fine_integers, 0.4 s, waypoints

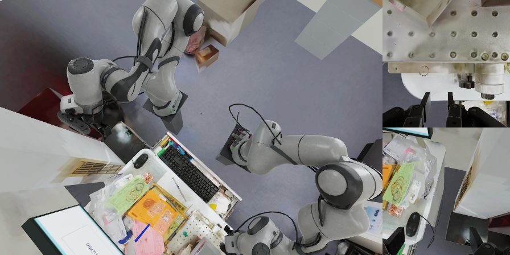R 349 -358 396, 48 -2 -88, 3 -100 4, 88. L 433 438 72, 16 -6 -99, -18 -98 3, 27. Camera 270 86 1169, -21 -13 -97, -53 85 0
34908,-35809,39581,30139,581,7749,8789,43275,43848,7192,30723,-2790,2535,2742

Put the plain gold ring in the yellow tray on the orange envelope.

34906,-35807,39578,30140,581,7747,8785,45205,45838,8190,30911,-2865,3222,2718
